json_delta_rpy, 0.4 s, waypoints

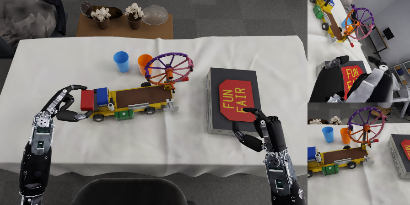R 322 -283 201, 77 60 -22, 51 -38 77, 43, tips 28 8 145, 17 73 142, 2 26 75, -14 30 76, -32 34 79. L 405 194 155, 34 -88 -34, 93 28 22, 73, tips -16 0 142, -7 95 137, 6 33 70, 22 35 69, 39 39 69. Camera 112 -23 772, 42 0 -91, -1 -100 0

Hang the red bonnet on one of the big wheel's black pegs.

{"right": {"position": {"x": 0.2, "y": 0.0, "z": -0.3}, "rotation": {"roll": 0.0, "pitch": -0.1, "yaw": 0.0}, "grip": 0.51, "thumb": {"thumb_x": 0.0, "thumb_y": 0.4, "thumb_z": -0.1}, "index": {"index_x": 0.0, "index_y": -0.2, "index_z": 0.0}, "middle": {"middle_x": 0.0, "middle_y": 0.0, "middle_z": -0.1}}, "left": {"position": {"x": -45.8, "y": -44.2, "z": 24.1}, "rotation": {"roll": 19.8, "pitch": -18.6, "yaw": -8.1}, "grip": 0.26, "thumb": {"thumb_x": 0.0, "thumb_y": -0.1, "thumb_z": 0.0}}}
